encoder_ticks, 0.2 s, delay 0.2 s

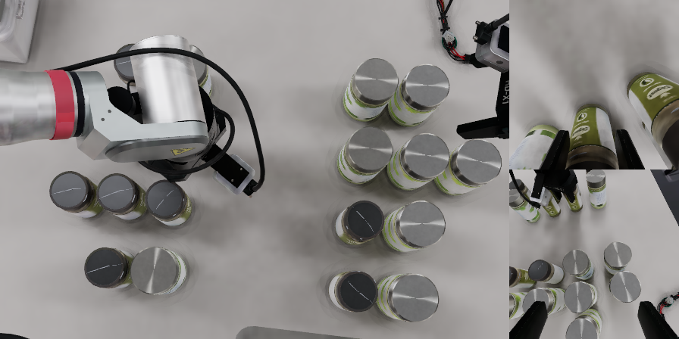R joints -77 -76 59 -73 51 -71 18, 428 -227 246, -1 64 -77, 98 -14 -13, 87. L joints -92 50 -92 -94 -101 -61 -40, 355 130 85, 0 0 -100, -86 51 0, 43. Camera 170 14 967, 18 2 -98, 12 -99 0
1175,1188,2721,1217,2633,1241,2247,87,997,2613,1005,979,899,1357,1596,43

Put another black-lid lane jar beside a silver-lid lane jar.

1175,1188,2721,1217,2633,1241,2247,88,896,2617,1055,881,967,1253,1507,76
